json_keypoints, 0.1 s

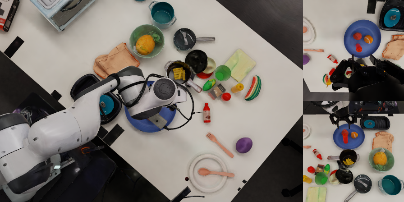R 557 -233 184, 1 1 -100, -1 100 1, 64. Camera 415 -299 1410, 9 8 -99, 66 -75 0
{"arm": {"points": [555.8, -234.0, 303.8, 557.4, -275.2, 183.5, 556.3, -191.2, 184.0]}}

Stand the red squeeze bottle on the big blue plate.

{"done": true}
